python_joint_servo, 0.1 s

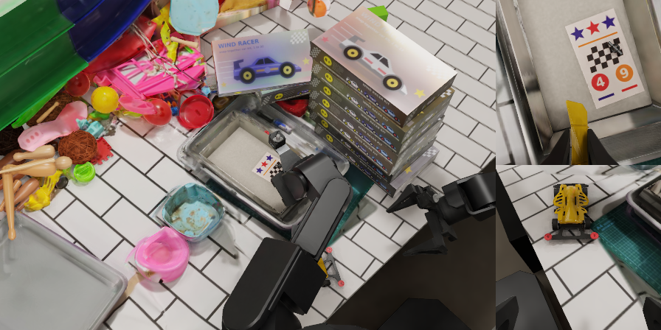R joints -7 48 50 -128 -35 1 36, 263 -77 107, 41 71 -57, 87 -50 0, 92. L joints 54 -12 -77 89 50 64 -71, 492 11 92, 41 -7 -91, -14 -99 1, 12. Camera 122 459 1151, 38 -34 -86, -67 -74 0
right.servo_j([-0.129, 0.839, 0.870, -2.229, -0.613, 0.015, 0.637])
right.gripper.move(0.092)
left.servo_j([0.939, -0.217, -1.347, 1.562, 0.875, 1.115, -1.239])
left.gripper.move(0.012)

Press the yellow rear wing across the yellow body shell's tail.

right.gripper.move(0.093)
left.servo_j([0.928, -0.285, -1.386, 1.696, 0.848, 1.124, -1.255])
left.gripper.move(0.000)
